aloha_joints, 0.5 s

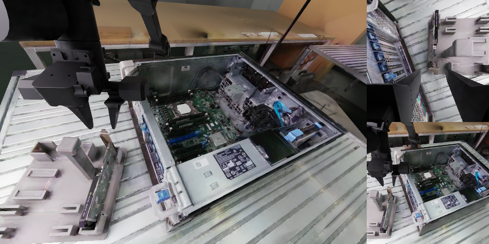R joints -2 131 133 -74 -8 -12, 511 4 156, 31 13 -94, 19 -98 -7, 40. Camera 678 157 398, -66 2 -75, -13 98 14
[-0.038, 2.291, 2.315, -1.284, -0.139, -0.201, 0.46]

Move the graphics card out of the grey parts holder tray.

[-0.035, 2.271, 2.167, -1.153, -0.133, -0.186, 0.49]
